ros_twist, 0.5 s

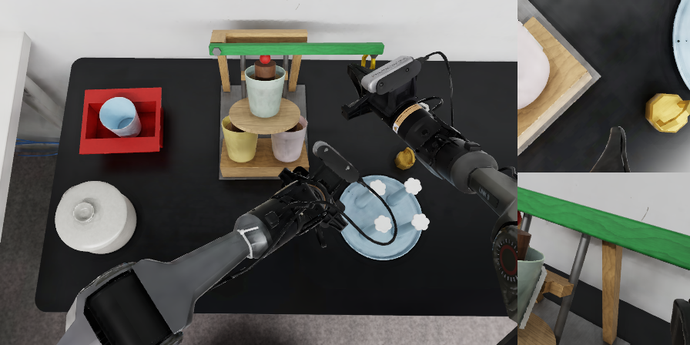R 525 -186 224, 82 47 -33, 50 -87 1, 0. L 321 -122 125, 28 -27 -92, -71 -71 0, 61. Camera 149 -6 859, 28 -1 -96, -2 -100 0

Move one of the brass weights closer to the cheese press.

right_twist: {linear: {x: -0.001, y: 0.000, z: 0.000}, angular: {x: 0.00, y: 0.00, z: 0.00}}
right_gripper: {position: 0.000}
left_twist: {linear: {x: -0.011, y: -0.011, z: -0.047}, angular: {x: 0.01, y: 0.01, z: -0.06}}
left_gripper: {position: 0.060}
